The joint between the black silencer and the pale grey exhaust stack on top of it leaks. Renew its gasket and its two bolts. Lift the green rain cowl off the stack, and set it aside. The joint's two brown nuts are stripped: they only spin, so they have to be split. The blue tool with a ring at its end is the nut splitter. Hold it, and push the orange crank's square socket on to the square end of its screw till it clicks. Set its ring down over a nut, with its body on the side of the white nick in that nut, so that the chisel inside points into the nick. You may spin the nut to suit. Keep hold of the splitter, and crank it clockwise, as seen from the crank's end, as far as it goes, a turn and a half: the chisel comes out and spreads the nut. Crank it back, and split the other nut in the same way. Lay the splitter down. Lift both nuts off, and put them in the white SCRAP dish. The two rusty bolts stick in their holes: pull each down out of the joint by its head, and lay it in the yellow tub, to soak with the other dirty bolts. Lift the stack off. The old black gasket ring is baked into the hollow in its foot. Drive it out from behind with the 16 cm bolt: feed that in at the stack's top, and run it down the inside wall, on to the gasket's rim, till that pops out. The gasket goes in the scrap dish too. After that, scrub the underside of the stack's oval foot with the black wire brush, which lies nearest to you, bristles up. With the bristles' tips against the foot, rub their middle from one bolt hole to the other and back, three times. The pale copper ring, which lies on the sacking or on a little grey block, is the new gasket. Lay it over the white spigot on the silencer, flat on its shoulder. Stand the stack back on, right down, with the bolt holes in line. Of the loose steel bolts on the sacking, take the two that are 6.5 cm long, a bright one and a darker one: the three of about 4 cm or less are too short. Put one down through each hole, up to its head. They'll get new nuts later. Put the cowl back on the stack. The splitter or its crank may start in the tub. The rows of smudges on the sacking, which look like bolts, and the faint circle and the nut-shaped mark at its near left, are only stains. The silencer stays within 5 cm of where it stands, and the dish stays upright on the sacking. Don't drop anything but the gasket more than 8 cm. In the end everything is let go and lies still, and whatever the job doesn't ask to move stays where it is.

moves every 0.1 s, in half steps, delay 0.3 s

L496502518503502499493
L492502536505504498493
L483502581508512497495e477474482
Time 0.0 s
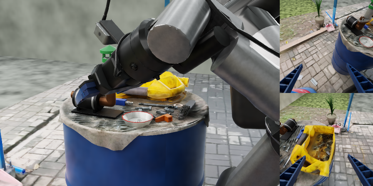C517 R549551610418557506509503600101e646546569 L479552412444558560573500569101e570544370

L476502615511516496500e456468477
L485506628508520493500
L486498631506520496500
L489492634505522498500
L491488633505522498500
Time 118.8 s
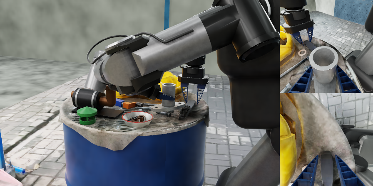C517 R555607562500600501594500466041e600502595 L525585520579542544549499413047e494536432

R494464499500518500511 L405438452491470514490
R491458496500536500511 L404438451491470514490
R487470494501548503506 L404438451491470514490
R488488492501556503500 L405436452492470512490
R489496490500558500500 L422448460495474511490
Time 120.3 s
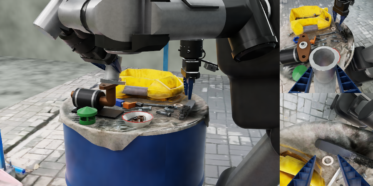C517 R548599558501600500497500400052e597503595 L480558496540564565585500447047e494509402

R481504498500558500500
R479506497502558501500
R478506496503556499500
R479504497500546500500
R481502498499538502500
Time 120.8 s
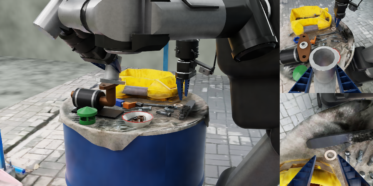C517 R544600557500600500444500417052e593505595 L480557496540564565585500447047e494509402

R487502498500526500500 Le499488502
R492502498500514500500 Le499486502
R496500500500506500500
hold
hold
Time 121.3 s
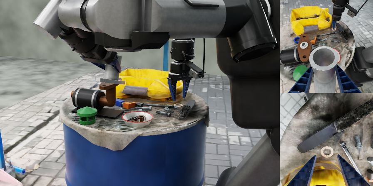C517 R540601557501600500422500438052e589507594 L480557497540564566585501448047e494508402

hold
R499510502
R499520502
R502530501
R502536501
R503526499
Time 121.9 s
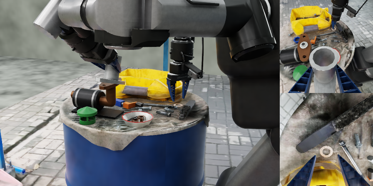C517 R540602557500600500421500438052e588508594 L480557496540564565585500448047e494507402

R504514500
R502506501
R502504501
R500504500502500501475
R500502500502500501475
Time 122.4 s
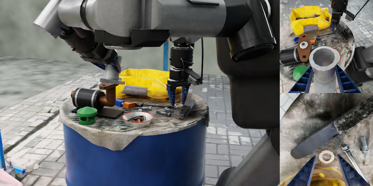C517 R540607557501600500421500438052e587510594 L480557496540564565585500448047e494507402

R501502498500500500486
R501502498498500499492
R502502496498500499492
R502502496500500500492
R501494498
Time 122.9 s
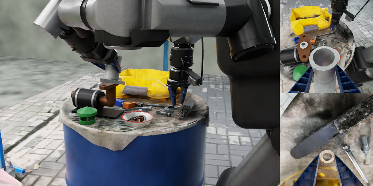C517 R540607557500600501421500438036e587510594 L480557496540564565585500448047e494507402

R504488497
R489462486501490503490
R475440473504480506490
R443428453507468512490
R422428436509458513490
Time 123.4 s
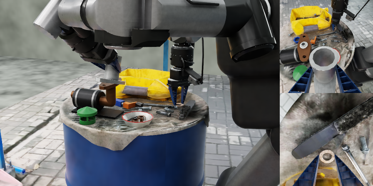C517 R540604556501600501423501437036e585509593 L480557496540564565585500448047e494507402

R408426433508458511490
R402428440507464508490e415456450
R395432445505468507490e419450443
R392434453506470505490
R389438458504472502490
